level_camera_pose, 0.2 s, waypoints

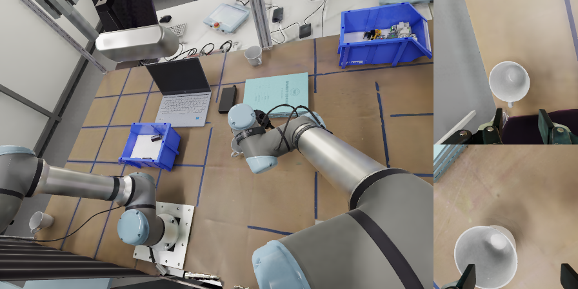R -157 811 394, -14 98 17, 62 22 -75, 88. L -1282 696 144, -21 97 10, 88 23 -41, 41. Camera 927, -30 84 44, 94 34 0
R461703349486598517562522425088 L180674286479597510588523459041

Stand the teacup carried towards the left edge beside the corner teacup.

R485691357490598519544522413088 L180674286479597510588523459042
